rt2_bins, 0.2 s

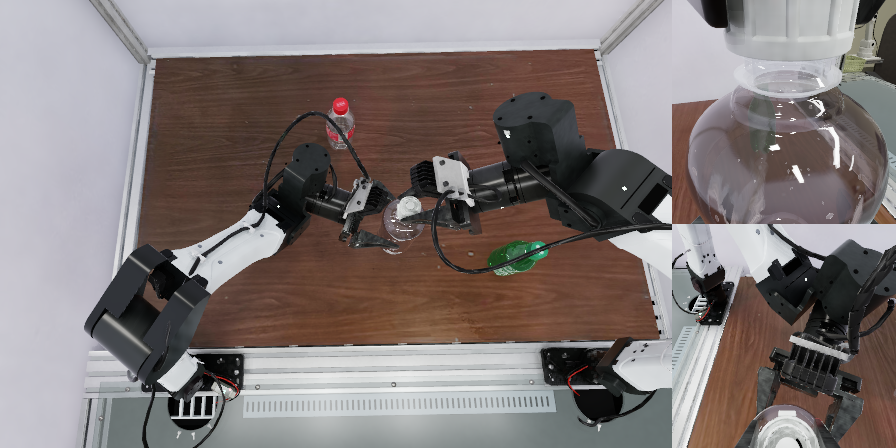R 254 6 283, -6 84 -54, 100 5 -4, 32. L 251 5 180, -34 -93 -10, -94 34 3, 64. Camera 105 109 786, 25 0 -97, -2 -100 -1

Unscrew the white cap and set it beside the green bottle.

0 129 129 141 130 127 146 255 128 128 128 128 128 128 191
